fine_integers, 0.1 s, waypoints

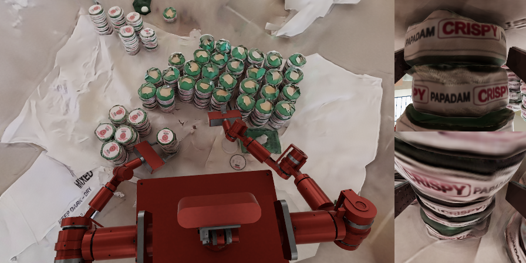R 646 -125 73, 83 3 -55, 3 -100 -1, 94. L 443 172 28, 51 -71 -49, 81 59 -1, 94. Camera 7 39 1274, 38 -2 -92, -7 -100 -1
64563,-12451,7260,-27483,-319,-14725,9400,44340,17231,2789,9626,19052,-5705,9400

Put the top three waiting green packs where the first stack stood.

65501,-12322,7162,-27351,-202,-15094,8960,42230,19757,4100,9726,20071,-5143,9400
